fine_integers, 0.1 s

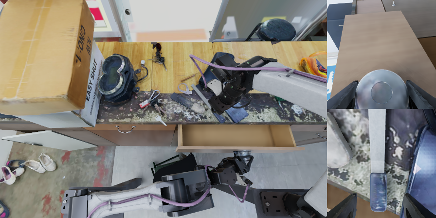R 344 -132 233, -1 0 -100, 55 -83 0, 49. L 152 -280 94, 43 -89 -14, 0 15 -99, 50. Camera 110 90 797, 37 1 -93, 1 -100 -1
34445,-13194,23267,-30048,-9101,149,4882,15226,-27968,9391,-4140,21062,-18120,4957

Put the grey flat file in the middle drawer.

34470,-13175,23290,-30047,-9094,129,4868,7228,-27935,9497,-3896,21238,-18176,2999
